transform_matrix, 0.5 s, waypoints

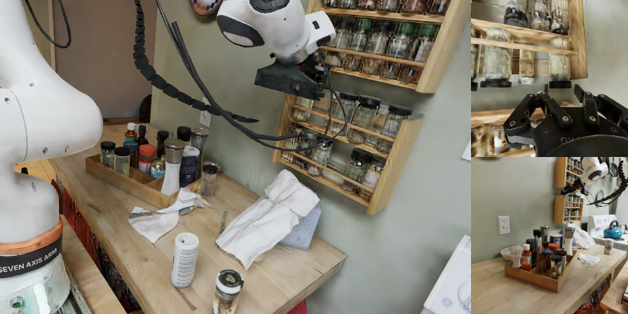R 650 -68 442, 87 19 -45, -21 98 1, 60. Camera -74 -515 520, 69 62 -37, 71 -68 18
matrix: -0.438 -0.208 0.875 0.650 -0.086 0.978 0.189 -0.068 -0.895 0.008 -0.446 0.442; gripper: 0.060

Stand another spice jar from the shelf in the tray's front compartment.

matrix: -0.431 -0.198 0.880 0.651 -0.085 0.980 0.179 -0.070 -0.898 0.002 -0.440 0.438
